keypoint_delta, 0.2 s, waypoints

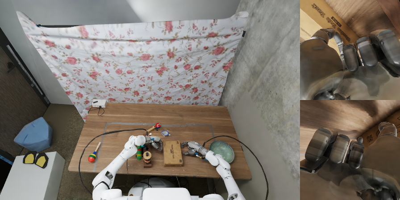R 295 1305 591, -53 85 -2, 2 -1 -100, 48, tips -63 -134 236, -59 -191 236, -29 -144 135, -8 -146 131, 11 -151 124. L 103 1258 571, 37 78 -51, 23 45 86, 0, tips -58 162 216, -61 168 218, -32 151 125, -12 153 123, 9 160 116. Camera 1332, 0 75 67, 100 0 0

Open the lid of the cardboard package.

R500500500500500505500500496i500500500m500500500 L492501504499502502500501502t499499501i500499500
